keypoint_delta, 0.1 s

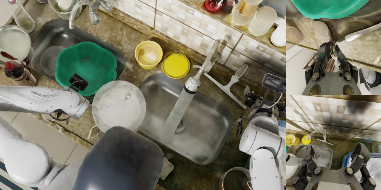R 392 1087 316, 31 59 75, 93 -1 -37, 121. L -314 1384 347, -31 93 18, 79 36 -50, 9. Camera 1416, 0 96 28, 100 0 0

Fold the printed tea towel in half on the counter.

L500500501497498504504501499
